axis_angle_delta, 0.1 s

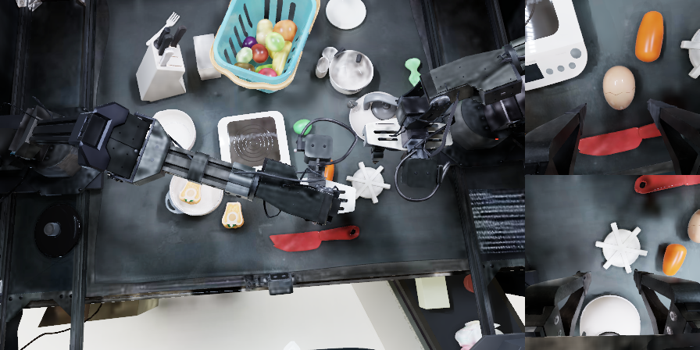R -91 -240 105, -25 3 -97, 9 100 1, 50. L -150 -68 77, 24 -4 -97, -14 -99 1, 61. Camera -266 26 828, 22 -1 -98, -7 -100 -1

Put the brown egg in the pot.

right rotation: -0.19 -0.35 -0.92 0.1; gripper: 4.9
left position: 0.6 -0.6 -1.9; rotation: 0.18 0.98 0.02 8.0; gripper: 6.1
